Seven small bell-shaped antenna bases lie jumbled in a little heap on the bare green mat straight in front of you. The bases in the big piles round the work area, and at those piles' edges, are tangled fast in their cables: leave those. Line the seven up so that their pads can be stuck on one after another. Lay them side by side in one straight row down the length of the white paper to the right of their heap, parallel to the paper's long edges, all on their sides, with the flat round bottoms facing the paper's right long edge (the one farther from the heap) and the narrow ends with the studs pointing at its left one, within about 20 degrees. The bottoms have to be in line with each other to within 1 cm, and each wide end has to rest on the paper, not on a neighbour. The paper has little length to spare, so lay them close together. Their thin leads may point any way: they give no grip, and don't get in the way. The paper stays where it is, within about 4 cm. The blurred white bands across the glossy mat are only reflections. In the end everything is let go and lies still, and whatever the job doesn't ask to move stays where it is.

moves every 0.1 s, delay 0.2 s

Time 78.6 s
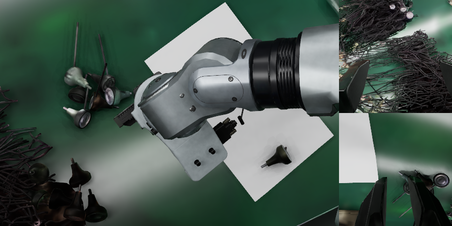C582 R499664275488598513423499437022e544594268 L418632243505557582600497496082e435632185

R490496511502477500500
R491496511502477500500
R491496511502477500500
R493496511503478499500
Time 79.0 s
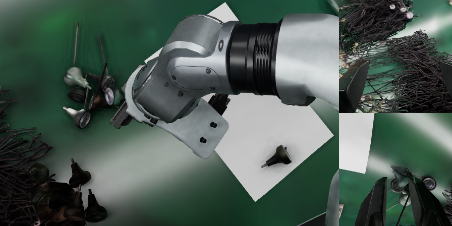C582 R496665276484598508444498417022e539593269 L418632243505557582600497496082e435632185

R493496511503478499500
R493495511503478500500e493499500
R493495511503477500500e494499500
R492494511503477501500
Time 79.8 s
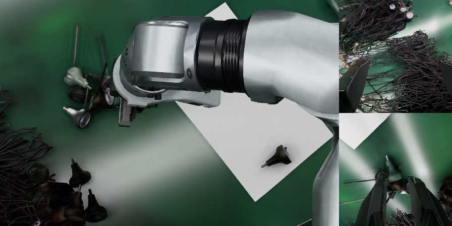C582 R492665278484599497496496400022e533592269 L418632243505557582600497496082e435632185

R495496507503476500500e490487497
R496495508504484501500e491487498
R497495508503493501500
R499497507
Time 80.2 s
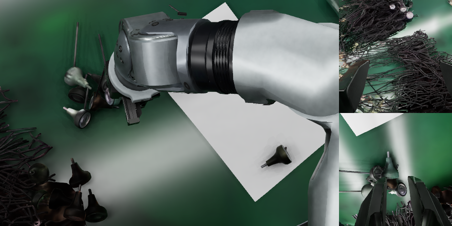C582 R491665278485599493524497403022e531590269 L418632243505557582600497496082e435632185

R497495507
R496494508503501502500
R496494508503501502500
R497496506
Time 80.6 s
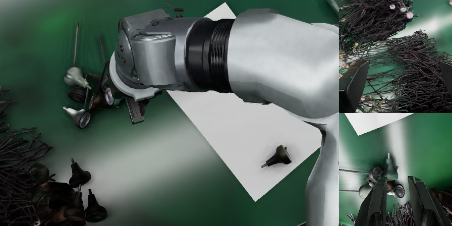C582 R492665278486599492528497404022e530589269 L418632243505557582600497496082e435632185

R498497504
R499498502
hold
hold
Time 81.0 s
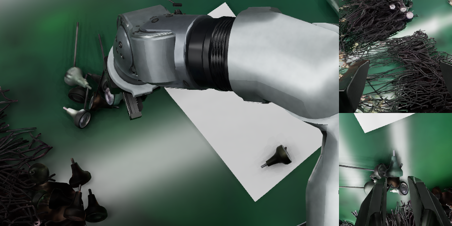C582 R491664280485599494528499404022e530588268 L418632243505557582600497496082e435632185

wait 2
R496514499499499500500
R492529498
R492528500
R496521504e486510498
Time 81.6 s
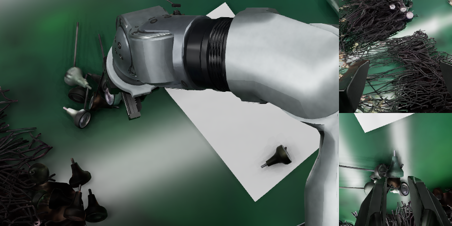C582 R490666279485599494528498404022e529590268 L418632243505557582600497496082e435632185

R499518503e486507497
R500517500
R500515500
R501512499
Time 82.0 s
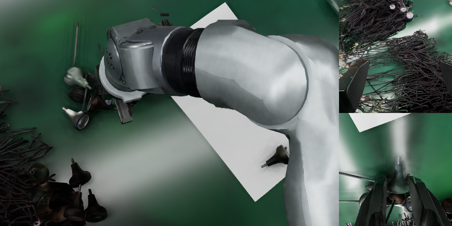C582 R488674280484599495529499404022e524595268 L418632243505557582600497496082e435632185

R501509499
R502506499500500499485e492499498
R502504499500500499485e493498498
R503504499499500499493
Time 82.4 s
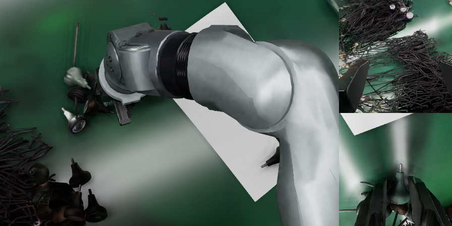C582 R487677280484599495529499404018e523597268 L418632243505557582600497496082e435632185

R503503499499501499495
R503503500500500499495
R503503500500500499495
R503492500
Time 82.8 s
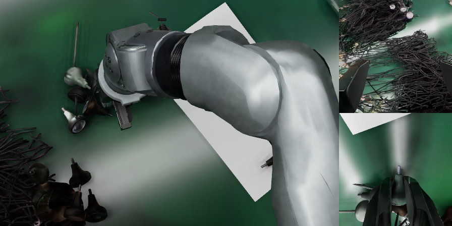C582 R487677280484599494529499404012e522596267 L418632243505557582600497496082e435632185

R503482500
R502468498
R500459497
R500471496e500473495
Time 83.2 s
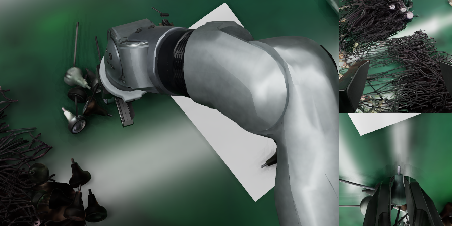C582 R488673281485599496529500404012e522593267 L418632243505557582600497496082e435632185

R499488494e497486496
R500499495
R501500498
hold
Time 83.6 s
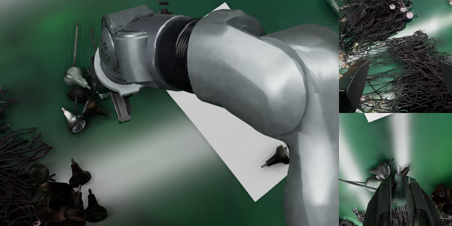C582 R488664280485599495529500404012e523585266 L418632243505557582600497496082e435632185

hold
hold
hold
hold
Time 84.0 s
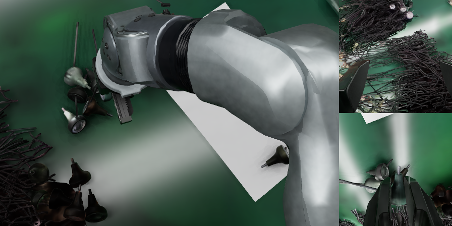C582 R488664280485599495529499404012e523585266 L418632243505557582600497496082e435632185

hold
R507500498500508500490
R513500496500517499490
R519500495500523499490
R518500493500523499490
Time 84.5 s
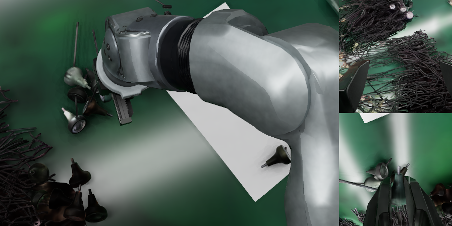C582 R489664280485599495524499403012e524584266 L418632243505557582600497496082e435632185

R517500492500523499490
R517500491499523499490
R516500492499523500490
R517500492499523500490
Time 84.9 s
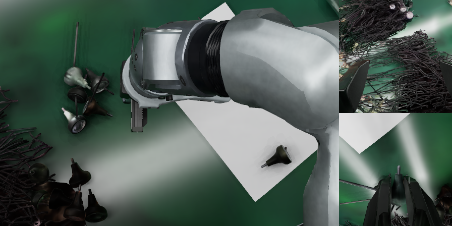C582 R496664278486599501496500400012e529582267 L418632243505557582600497496082e435632185

R516501490499522500490
R517502490498523499490
R516502489498523499490
R516502490498523499490
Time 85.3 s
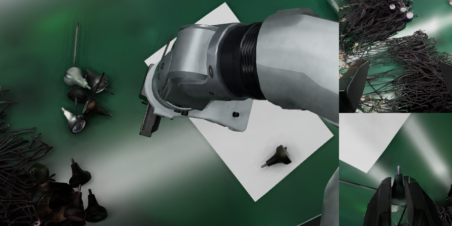C582 R502664276487599505468501405012e535581267 L418632243505557582600497496082e435632185

R517503490498523499490
R518504490498523499490e521507499
R518504490497524499490e522508499
R515502490498523500490
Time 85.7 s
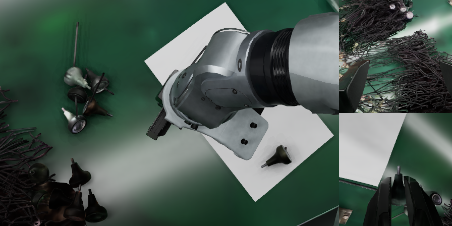C582 R508664274489599509443501418012e540581266 L418632243505557582600497496082e435632185

R512500491498522501490
R513501490498522500490
R514502490498523500490
R515503489497523500490
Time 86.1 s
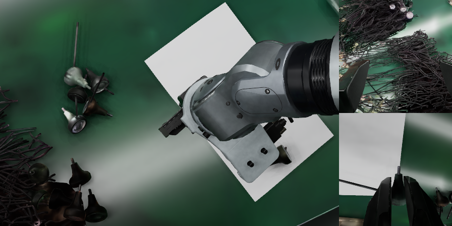C582 R514664273492599511422501437012e547583265 L418632243505557582600497496082e435632185

R516503490497523500490
R515504490497523499490
R515504490498523499490
R514503490498523499490
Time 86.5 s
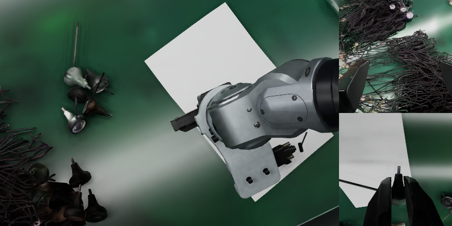C582 R518664271495599512408500461012e553584264 L418632243505557582600497496082e435632185

R514503490498523500490
R514503490497523500490e515509494
R514503490497523500490e515509493
R511501492498523500490
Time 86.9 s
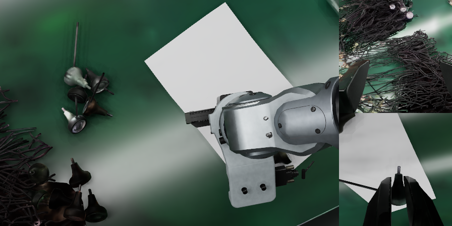C582 R524665269499599512401500488012e557585262 L418632243505557582600497496082e435632185

R508500493498522501490
R510501492498523501490
R510502491498523501490
R509502491498523501490
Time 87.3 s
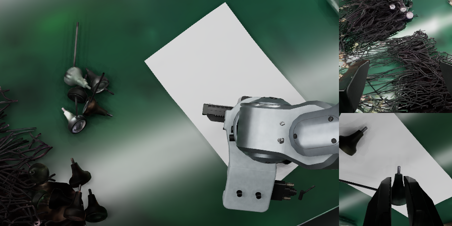C582 R528665268502599511401500517012e561587260 L418632243505557582600497496082e435632185

R509502492498523501490
R509502492498523501490
R508502493498523501490
R507501493498523501490
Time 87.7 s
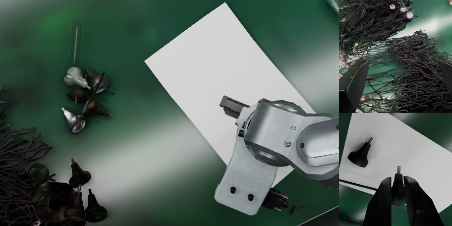C582 R532666267505599509410500544012e563589259 L418632243505557582600497496082e435632185

R506505493498523501490
R504509493498523501490
R502513495498515500490
R501513497499507500490e500515502
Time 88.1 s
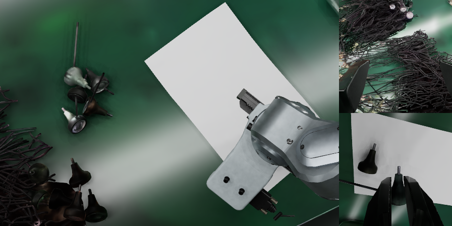C582 R534667265506600507426500567012e564590259 L418632243505557582600497496082e435632185

R500512499e501513500
R499510499
R497507501
R498508500
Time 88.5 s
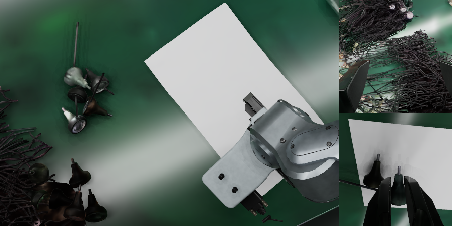C582 R535671264507600504433502575012e563595260 L418632243505557582600497496082e435632185

R498509499
R499509498
R499506498
R500503497
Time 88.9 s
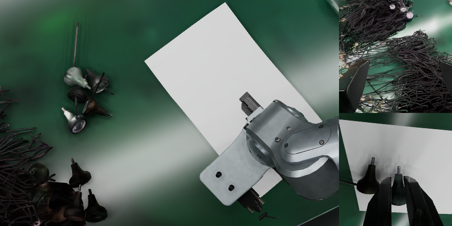C582 R535674265507600505433501574012e562597261 L418632243505557582600497496082e435632185

R500502497
R499502496
R500502496
R500501496
R499500498
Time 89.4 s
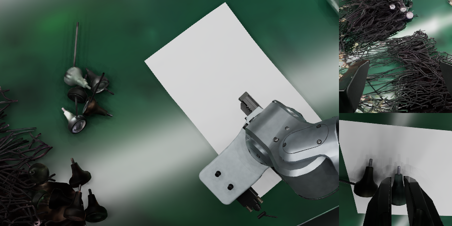C582 R535675265507600506433501574012e562598261 L418632243505557582600497496082e435632185

R499500498
hold
hold
hold
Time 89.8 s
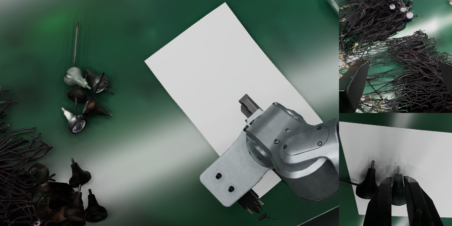C582 R535675264507600505433501574012e562598261 L418632243505557582600497496082e435632185

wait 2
R501501501
R502503501
R502502501500500500514
R501502502500501500510
R501501501500500500507
hold
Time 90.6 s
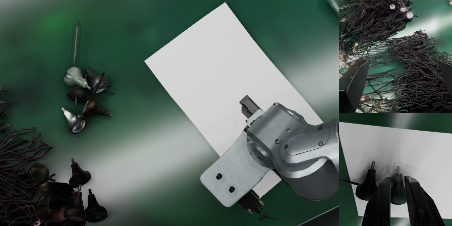C582 R535676264506600505433500574018e562598260 L418632243505557582600497496082e435632185

hold
hold
R501494500
R501488500
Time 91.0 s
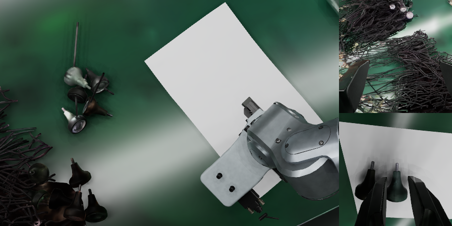C582 R535676264506600505433500574022e562598260 L418632243505557582600497496082e435632185

R500482499
R500480498
R486483500499492500500
R471488502499484500500
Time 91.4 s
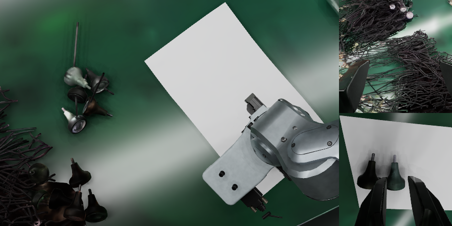C582 R535671265506600506433500574022e563595260 L418632243505557582600497496082e435632185

R464492504500479499500
R466493507501478499500
R467493508502478499500
R468494508501478500500
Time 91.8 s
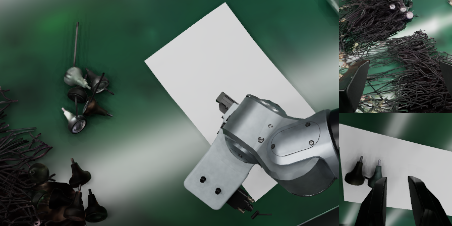C582 R526667266506600506420501560022e558594263 L418632243505557582600497496082e435632185

R470495508501478500500
R470496508501478500500
R470497507502477500500
R472497507502478499500e483503505
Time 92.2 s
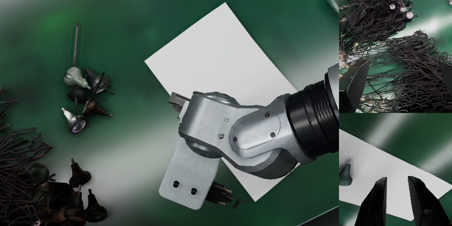C582 R515666268504600509407500537022e550593267 L418632243505557582600497496082e435632185

R474496507502478499500e485502503
R472495508502477501500
R473495508502477501500
R474495508502477501500
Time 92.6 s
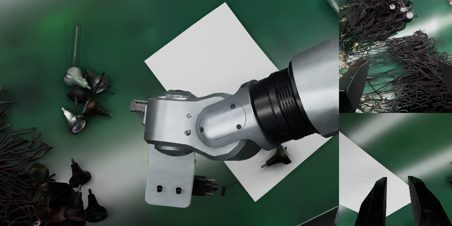C582 R506666269502599510400501510022e543594268 L418632243505557582600497496082e435632185

R475496507502477502500
R476496506502477502500
R478496506502477501500
R480496506502477501500
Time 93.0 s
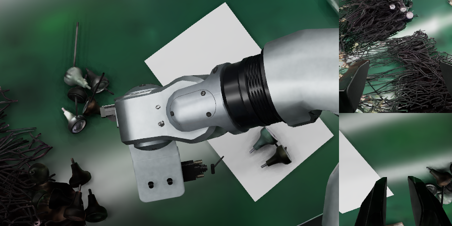C582 R498665271499599511402501482022e538593269 L418632243505557582600497496082e435632185

R482497506502477501500
R483497506502478501500
R484497506502478501500
R486496506502478501500
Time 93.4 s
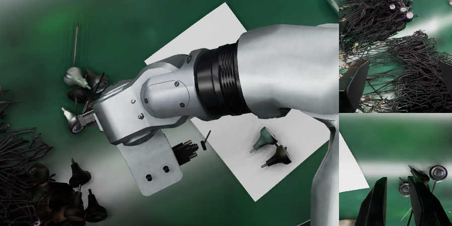C582 R491665272494599511411500455022e533593269 L418632243505557582600497496082e435632185

R491496505501485501500e494502499
R491496504501486501500e495502499
R488496503501484502500
R489495504502487502500
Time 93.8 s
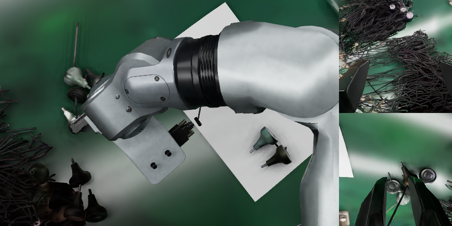C582 R488665273492599510424500436022e529592269 L418632243505557582600497496082e435632185

R490495504502485502500
R489494504502482502500
R489494504502478502500
R491495504502477502500
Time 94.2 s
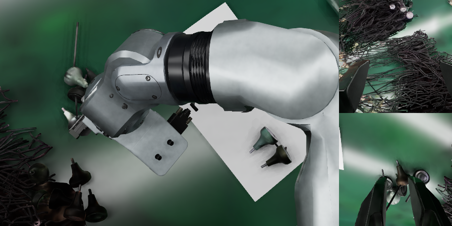C582 R486666273490599508436499423022e527593269 L418632243505557582600497496082e435632185

R493495504502477502500
R494495504502477502500
R494495504502486502500
R495495504502493501500
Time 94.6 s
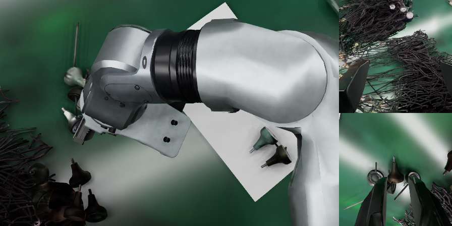C582 R485666273487599504460499408022e525592268 L418632243505557582600497496082e435632185

R495495502
R495495502
R495495503
R494495503
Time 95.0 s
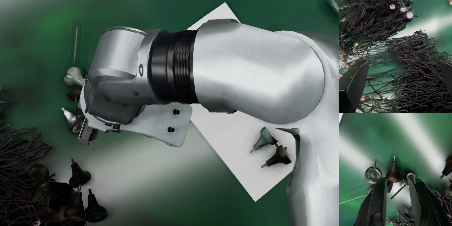C582 R485666273486599503469499405022e524592268 L418632243505557582600497496082e435632185

R495496502
R497497501
hold
hold
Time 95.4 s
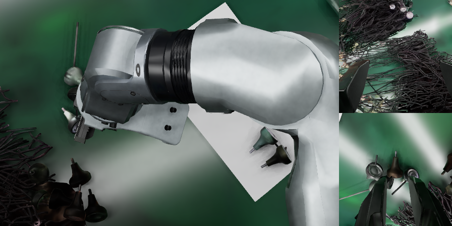C582 R484665274486599505469500405022e524591268 L418632243505557582600497496082e435632185

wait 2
R497515501500502501500
R495530502
R494535505501503500500
R498528507
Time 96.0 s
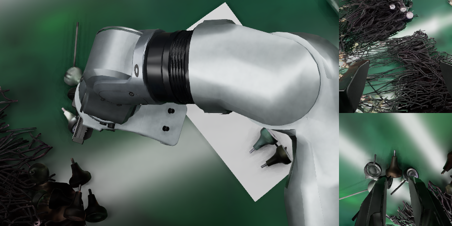C582 R482667273485599504468499405022e523593268 L418632243505557582600497496082e435632185

R499520507
R501514505
R502510502
R502506500500500499485
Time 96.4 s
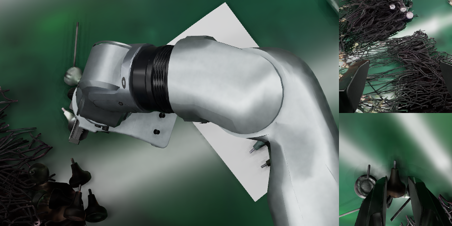C582 R480676274485599505466499406022e520599267 L418632243505557582600497496082e435632185

R503505500500499499485
R503504499500499499493
R503504499500499499494
R503504499500500499494
